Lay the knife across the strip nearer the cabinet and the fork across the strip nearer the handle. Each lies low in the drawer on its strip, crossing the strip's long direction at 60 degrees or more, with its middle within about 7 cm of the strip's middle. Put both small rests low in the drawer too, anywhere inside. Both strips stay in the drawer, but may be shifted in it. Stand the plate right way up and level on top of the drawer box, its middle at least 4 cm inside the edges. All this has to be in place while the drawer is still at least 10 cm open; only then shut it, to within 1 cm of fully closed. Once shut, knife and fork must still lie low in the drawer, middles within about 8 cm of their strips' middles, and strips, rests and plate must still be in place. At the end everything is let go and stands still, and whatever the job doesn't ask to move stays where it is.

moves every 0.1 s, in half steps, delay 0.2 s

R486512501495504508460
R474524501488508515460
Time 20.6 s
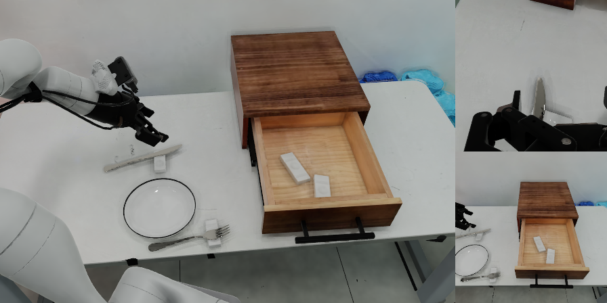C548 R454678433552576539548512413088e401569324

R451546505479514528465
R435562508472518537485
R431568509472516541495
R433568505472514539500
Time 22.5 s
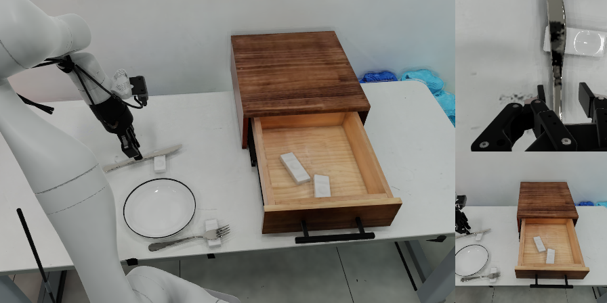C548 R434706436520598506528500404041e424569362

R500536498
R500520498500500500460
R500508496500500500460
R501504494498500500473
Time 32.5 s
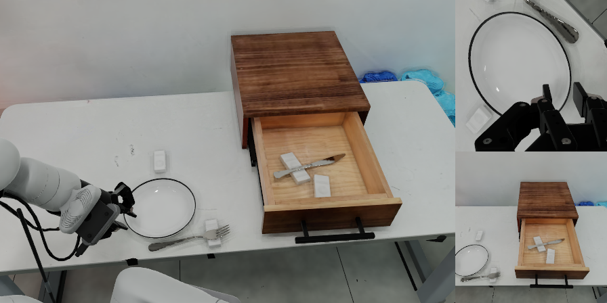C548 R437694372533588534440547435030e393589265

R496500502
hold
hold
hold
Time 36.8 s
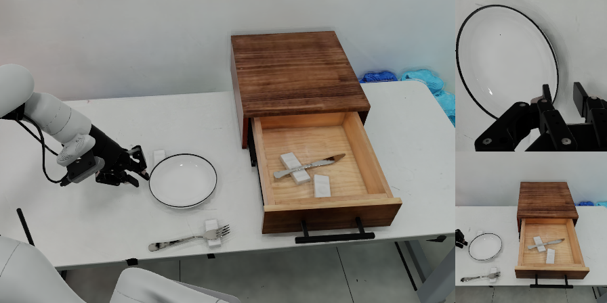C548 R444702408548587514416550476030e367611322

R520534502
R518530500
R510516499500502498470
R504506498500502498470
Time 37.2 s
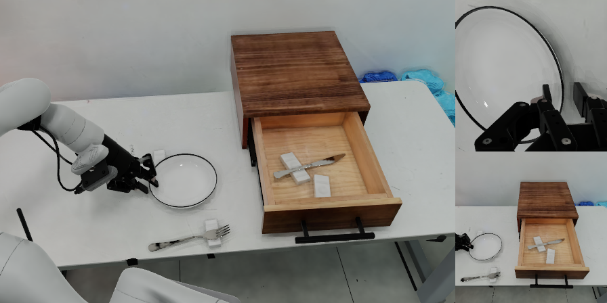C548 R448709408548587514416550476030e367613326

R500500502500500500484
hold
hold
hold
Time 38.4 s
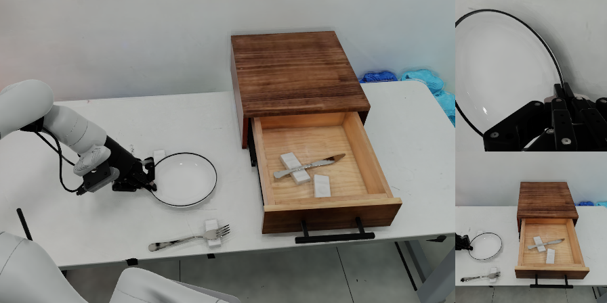C548 R448706408548587513417550477005e367612327

R522412524
R535414536
R549414549
R557414558
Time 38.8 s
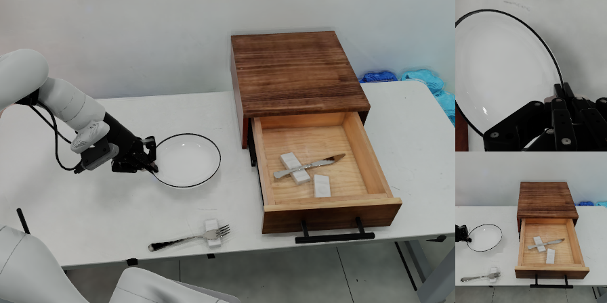C548 R453688413549586514417551477005e372604330

R564418565
R568424567
R577446574
R584464583
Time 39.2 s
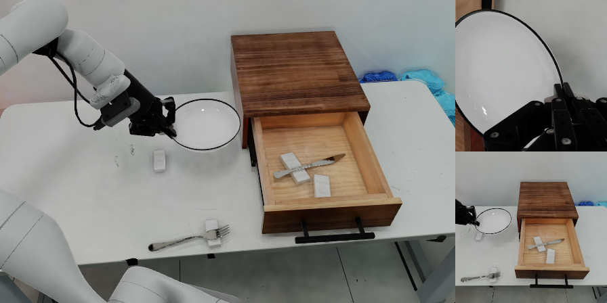C548 R465671424549586514417551477005e384591340

R590490587
R594506590
R596516590
R596516590
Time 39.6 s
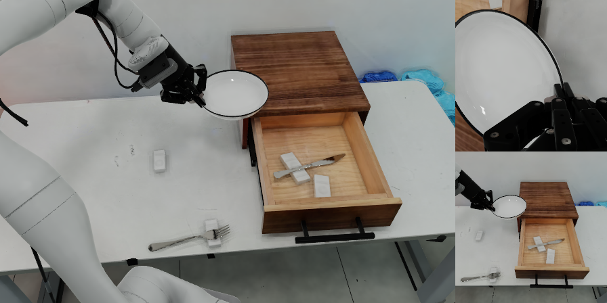C548 R485663444549586514417551477005e405580359

R596516590
R594516588
R583518575
R570522563
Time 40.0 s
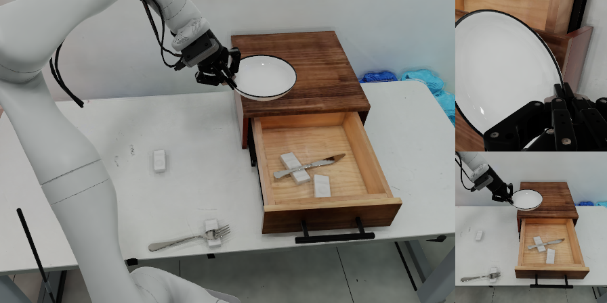C548 R502664460549586514417551477005e422580375

R542534538
R522544518
R508540503
R502530500
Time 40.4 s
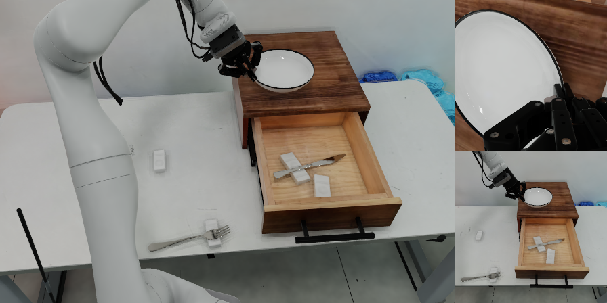C548 R514669471548587513417550477005e436584386

R498516498
R498506500
R500500500500500500526
R500498500500500500526
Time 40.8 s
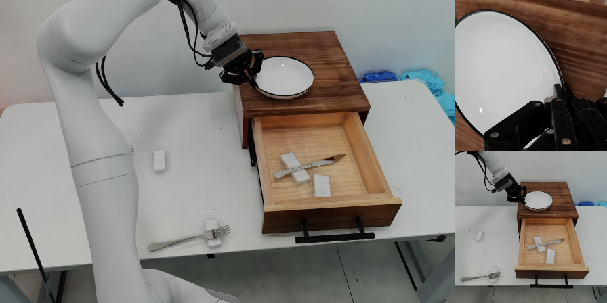C548 R514674471548587513416550477005e436585387

R500500500500500500518
hold
hold
hold
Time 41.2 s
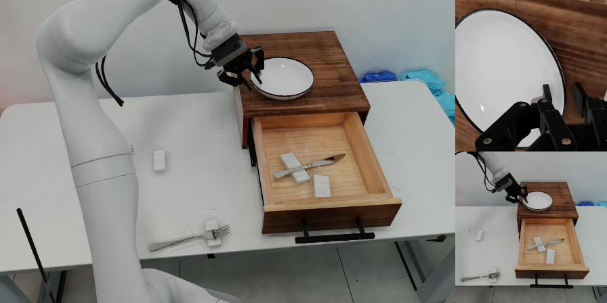C548 R515674472548587513417550477029e436585387

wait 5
R490482497
R480464494
R465450485500494500511
R457448472498488502511
R459474448495478506506
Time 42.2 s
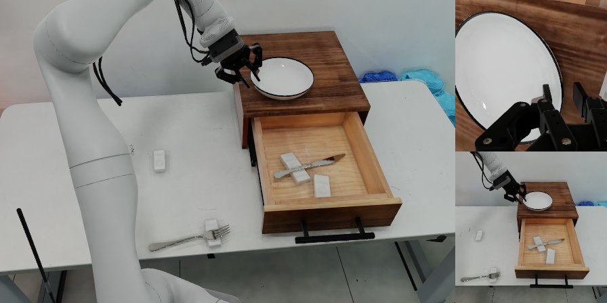C548 R512670470548587513417550476032e435583385

R475496451497480506500
R474510433495476508500
R480506454495480506500
R476508435493478507500
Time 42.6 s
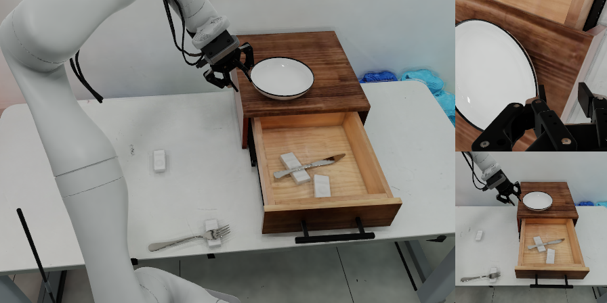C548 R505667461543589516420546462040e430575374

R479510452495478506500
R475514431493476507500
R481510452495480506500
R473516427491474507500
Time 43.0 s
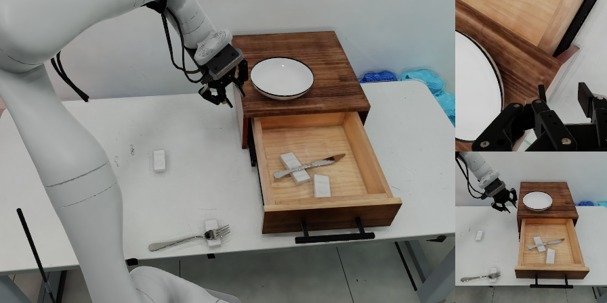C548 R501670449536592518426540446040e430567362

R461526404487458507500
R456534381483454508500
R455530385485454507500
R455532387485456505500
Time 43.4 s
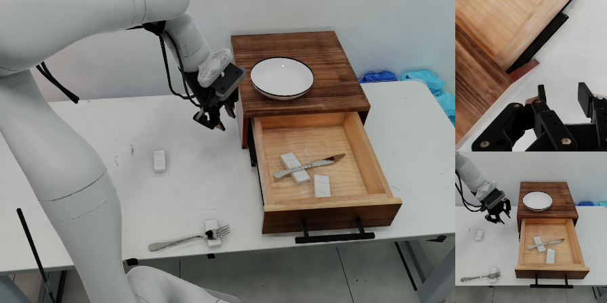C548 R494676432527595518441531425040e433559348

R455532387483456504500
R455534389482454502500
R457536389484454500500
R457538387484456496500
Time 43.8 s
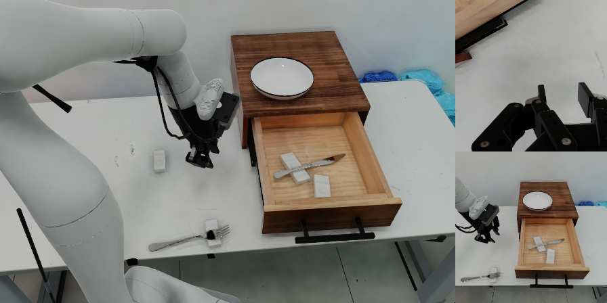C548 R484684405519598512474516405040e440551328

R457538387484456496500
R462534400484460494500
R465530410486464495500
R474522435492474495500
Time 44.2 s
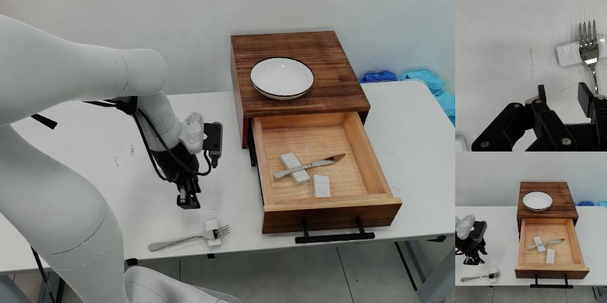C548 R476692382519598506506504400040e442549315

R484514456496482498500
R494504481498490498500
R496500496
hold
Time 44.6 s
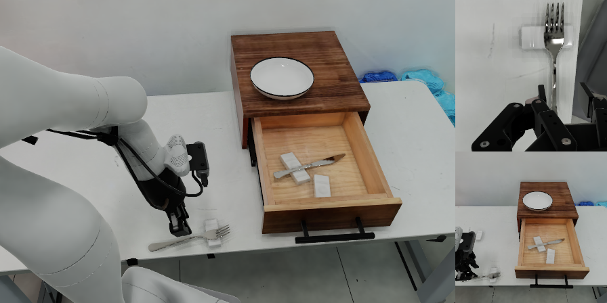C548 R472696372520598504520500402040e441549308

hold
hold
R500514502
R500530502
R500546496
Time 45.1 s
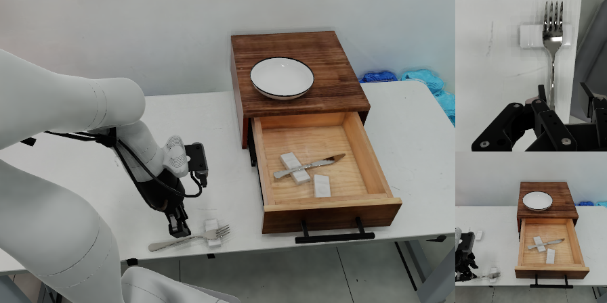C548 R472696372521598504521500402040e440549309

R500556496
R501552494
R501544494
R501536494
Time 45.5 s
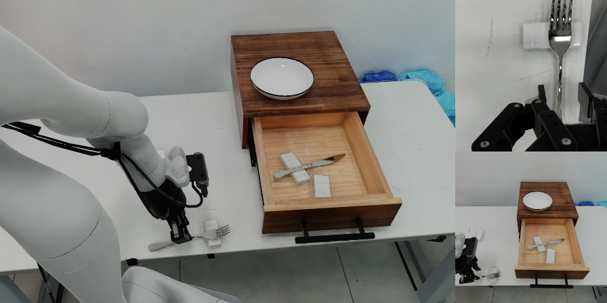C548 R472706373521598505521501402040e439550318

R499532494
R498518496498500500461
R500508496498500500461
R500502498500500500475
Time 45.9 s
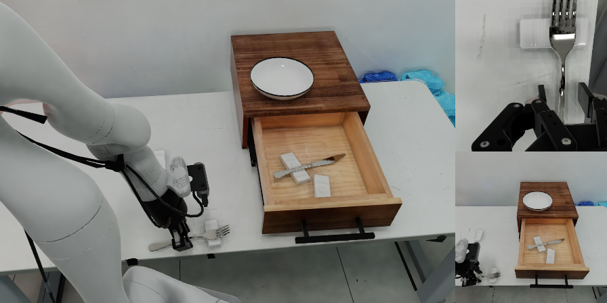C548 R472712372521598504521500402033e438551325

R500500500500500500495
R500500500500500500495
R500500500500500500495
hold
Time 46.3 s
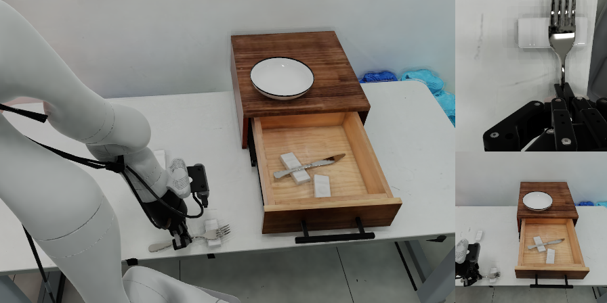C548 R472712372521598504521500402006e438551323

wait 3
R500480500
R500460500
R501428506
R505408509
R522396518504504500495
R538396524504506500495
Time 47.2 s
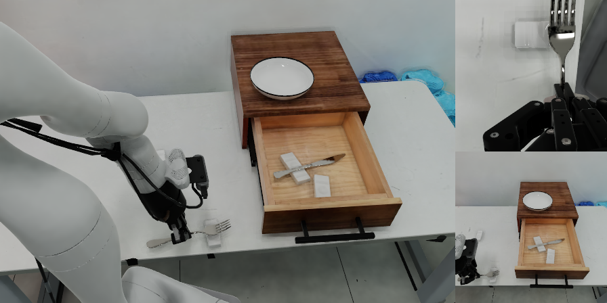C548 R472702371521598502521498402006e440550315

R565410533504508502495
R588424541502512502495
R604448545502514502495
R612466545502514500495
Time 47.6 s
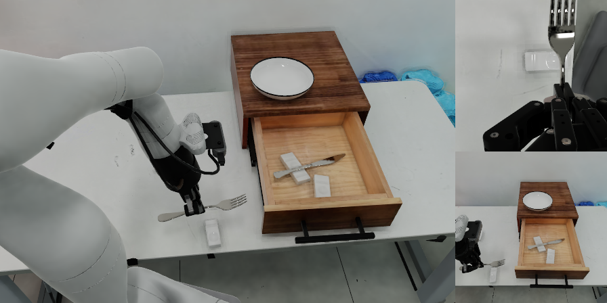C548 R483682376521598503516499401006e448548305

R616484544500514502495
R618492546498512502495
R618502544498512502495
R618508544500512502495
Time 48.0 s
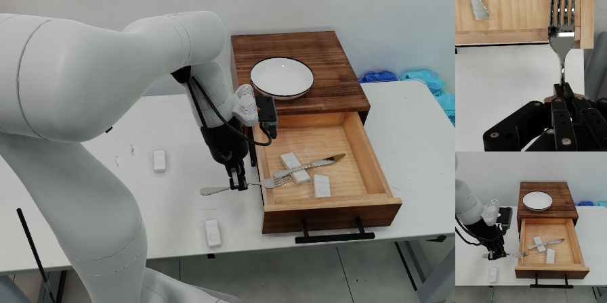C548 R507675385522598502507500400006e463547315

R620512542500512502495
R620512544500514502495
R610510541500512502495
R601510536498510502495
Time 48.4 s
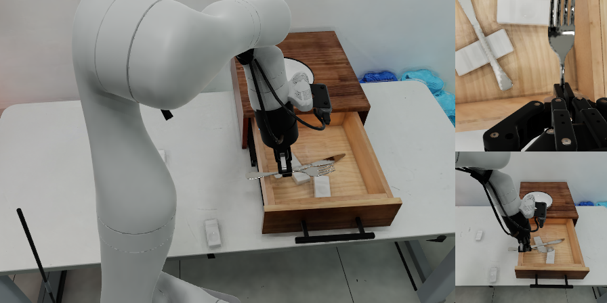C548 R535675396521598500497501400006e481550329

R572510523498508502495
R549508515
R521504506
R508502503
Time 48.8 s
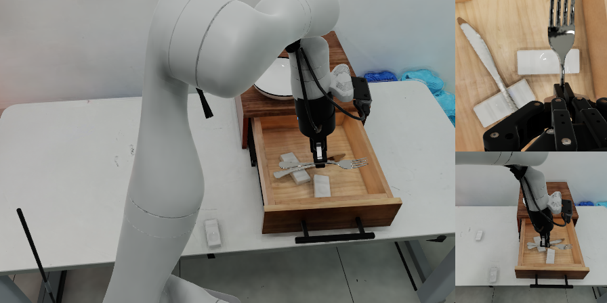C548 R550676402521598498493500400006e491554338

hold
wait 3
R500522498
R500542498
R498570496500502500495
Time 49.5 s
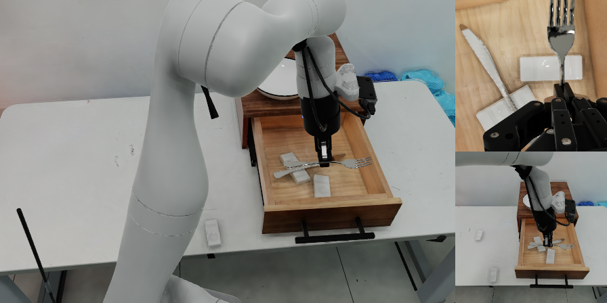C548 R552678403521598499492500400006e494556340

R498588498
R497582494
R499564494
R500548496
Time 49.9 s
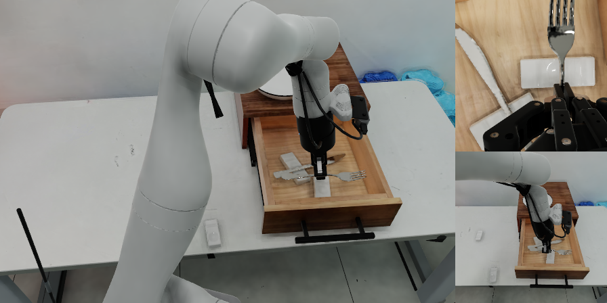C548 R551693402521598499491501400006e496558344

R500540496
R500522496
R500506496
R500506496498500500525
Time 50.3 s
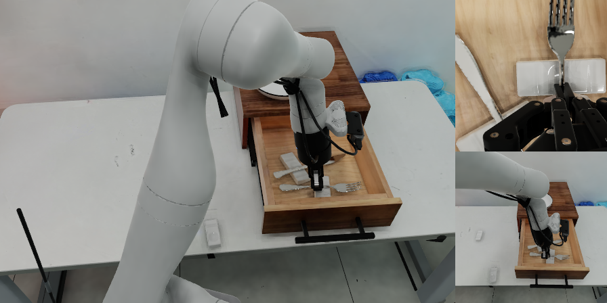C548 R551700402521598499491501400006e497559347

R500506496498500500525
R498506496498500500519
R497506494
R499504494
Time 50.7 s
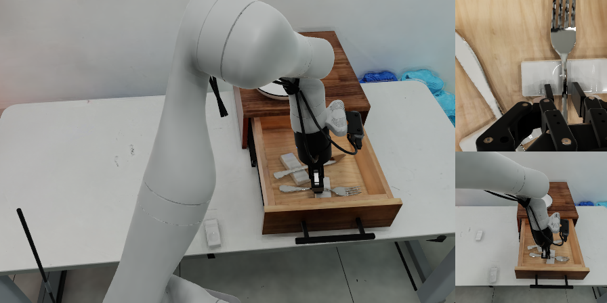C548 R552700403521598499492501400028e497560348

R499504494
R499504494
R498504496
R498504496
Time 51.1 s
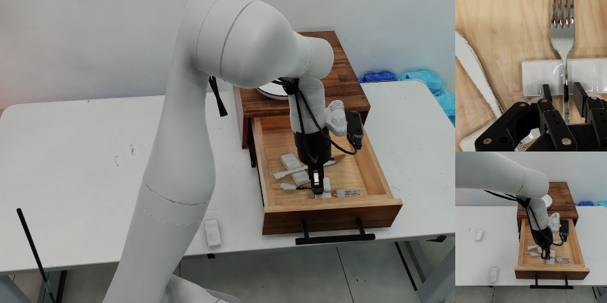C548 R552700403521598499492500400030e497559347

R498504496
R498504496
R498504496
R498504496
R498504496
R498504496
R498504496
R498504496
R498504496
R498504496
R498504496
R498484496
R498464496
R500426504
R497398508504502500500
R468392497506518501525
R441400486504532502525
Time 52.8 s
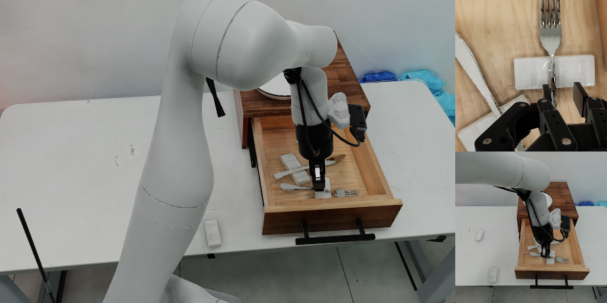C548 R550689400520598496490498400030e493557344

R412436471504542504515
R399470466506552505500
R388496455503556506500
R390506457505558507500
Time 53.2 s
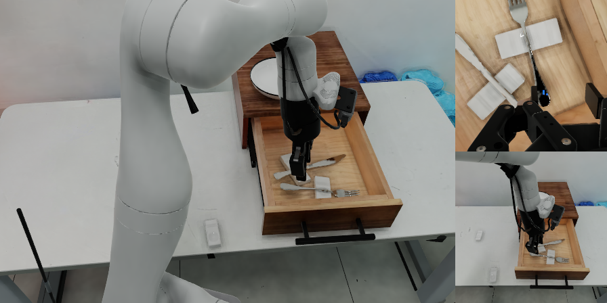C548 R533677395513599493459500409055e480552338

R392520457505560507500
R394528457508560505500
R400542458508560503500
R403552460508560503500
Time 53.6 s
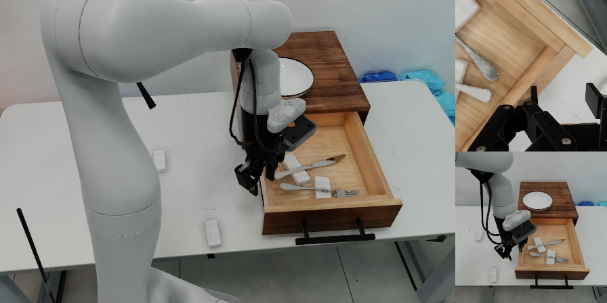C548 R509681386504600493423499437055e463550335

R419556466508552501500
R433556469508546499500
R456542480506532499500
R473530487502520500500
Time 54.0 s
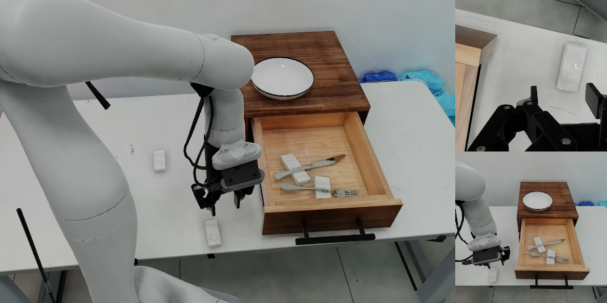C548 R491693378500600499404499474055e448551334

R490512497502510500500
R498502500
R502498504
R502498504
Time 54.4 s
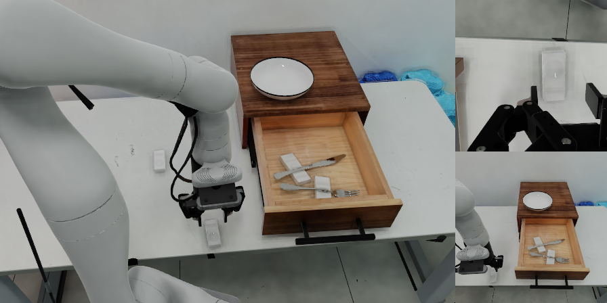C548 R487697376499600499402499482055e443552335

R502498504
R502498504
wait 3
R500514502
R500530502
R496546498
R496554498
R494550495
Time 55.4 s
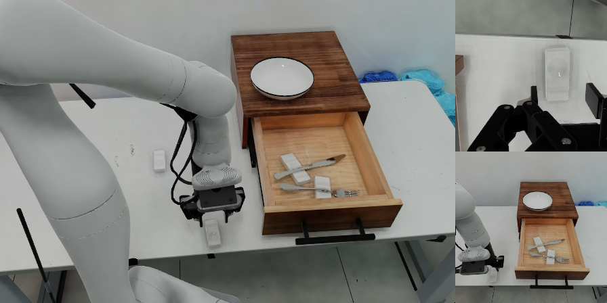C548 R488702378500600501402500482055e444552337

R494544495
R496536496
R496532496
R498518496498500500460
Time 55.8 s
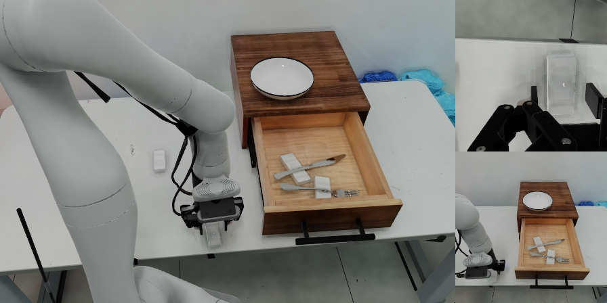C548 R487711378500600501402500482055e448553343

R498506496498500500460
R498502496500500500460
R498502498500500500471
R498502498500500500471
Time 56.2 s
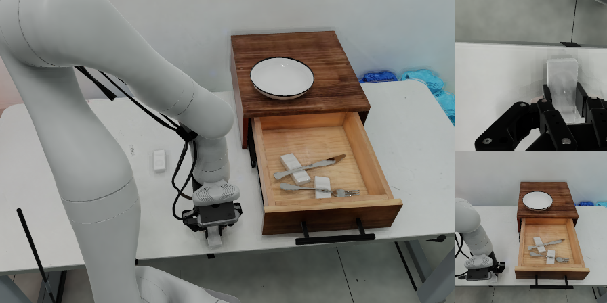C548 R487713378500600500402500482030e450554346

R498502498500500502471
hold
hold
hold
hold
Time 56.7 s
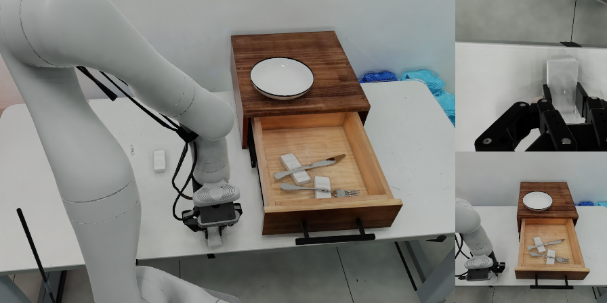C548 R487713378500600501402500482030e450554345

R498480498
R498460498
R508426505500498498490
R511406507502496498490
R528396519504484498490
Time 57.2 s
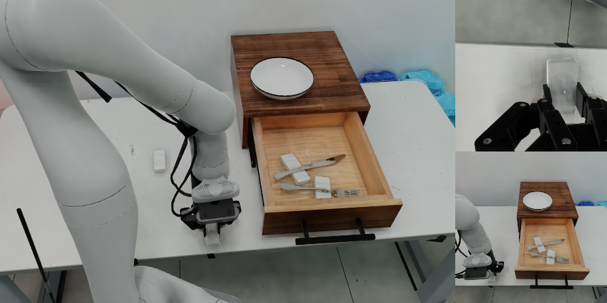C548 R486708376499600499402499482030e448553341

R544396524502474498490
R570408539502462498490
R592420545504450500490
R606442551504446502490
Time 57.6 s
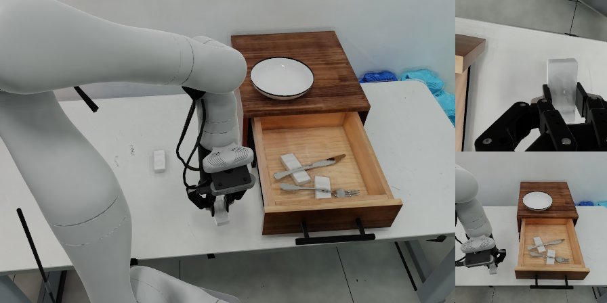C548 R493687379500600499406500466030e448550331

R609458553502446502490
R611476555500446502490
R615486556500446502490
R617498554500448502490
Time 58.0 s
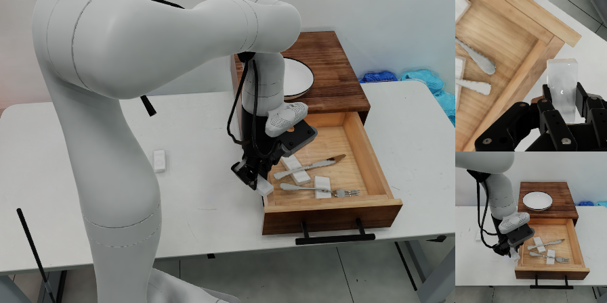C548 R515676389501600500428501431030e471549330

R613504553500452504490
R567506531500474504490
R571508531500472502490
R600504544500452500490
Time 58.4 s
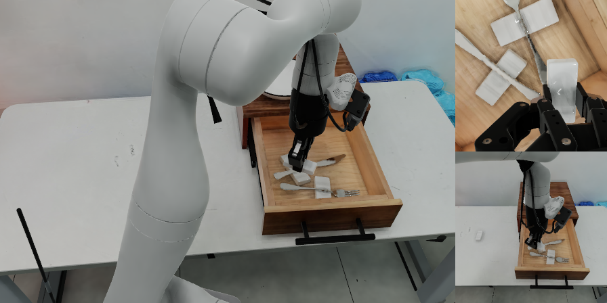C548 R539674400500600500458500409030e498556336

R625510557502448500490
R629514555500446502490e605580561
R616544550500452502490e590580563
R606576543500458502490e580582562
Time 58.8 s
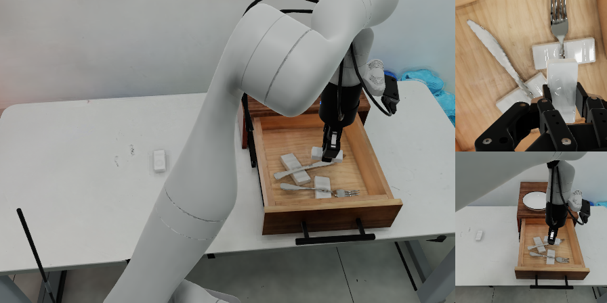C548 R555674408501600500486500401030e511564342

R572608525498474502490e560566548
R537626508498488502490e539546534
R506598497
R499564494
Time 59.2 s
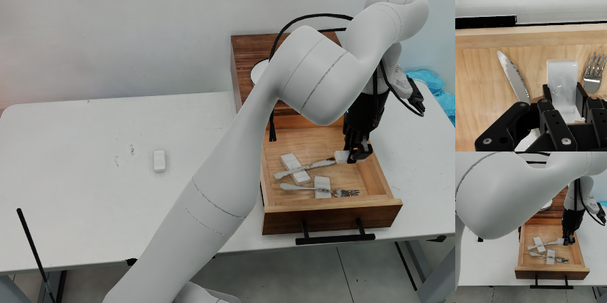C548 R570688415500600501508501400030e523575351

R502544498
R503538494
R500522496e493500509
R500508496e489496509
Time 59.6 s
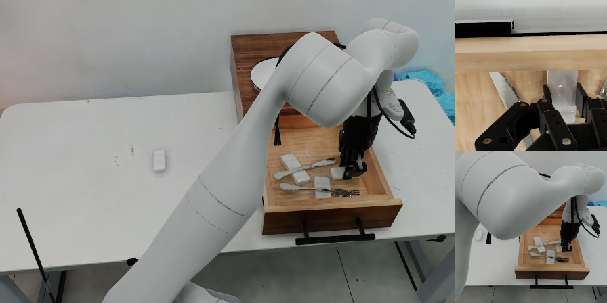C548 R571701415500600500509500400030e525579354

R504500498500502498514
R502500500500500498511
R500498498500500500509
hold
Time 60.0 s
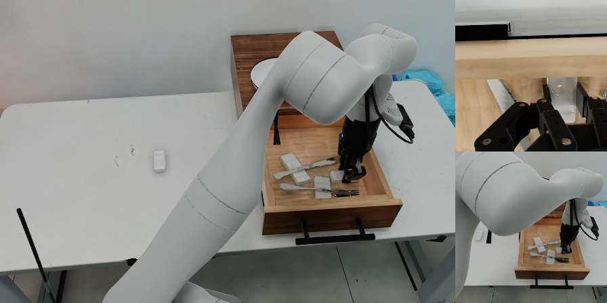C548 R571704414500600500508500400035e525579355

hold
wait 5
R500480500
R500460500
R502424504
